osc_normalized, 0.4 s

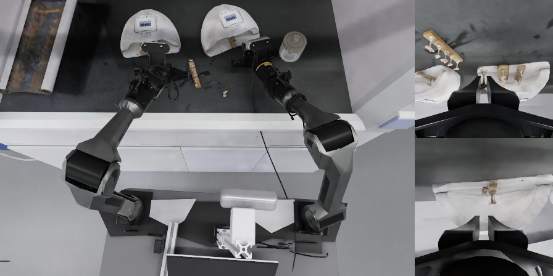R 554 -64 71, 87 36 -32, -36 93 7, 11. L 433 201 99, 67 -1 -74, 2 100 0, 9. Camera -44 40 852, 31 2 -95, 5 -100 0

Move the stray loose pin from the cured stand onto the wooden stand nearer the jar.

[0.135, 0.050, -0.145, 0.055, -0.002, -0.013, 0.66, 0.000, 0.000, 0.000, 0.000, 0.000, 0.000, 0.82]
